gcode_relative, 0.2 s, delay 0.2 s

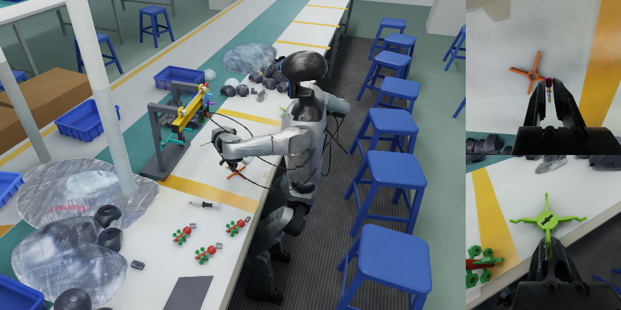R 56 -471 18, 68 -43 -59, -59 -81 -9, 6. L 228 53 53, -12 -8 -99, 22 97 -10, 9. Camera -34 966 893, 22 -75 -63, -96 -28 0

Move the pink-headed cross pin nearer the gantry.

T1 G91 G1 X0.0 Y0.0 Z0.0 A0.0 B0.0 C0.0 S0.0
T2 G91 G1 X-1.4 Y5.9 Z-17.3 A0.7 B1.1 C-0.9 S0.0
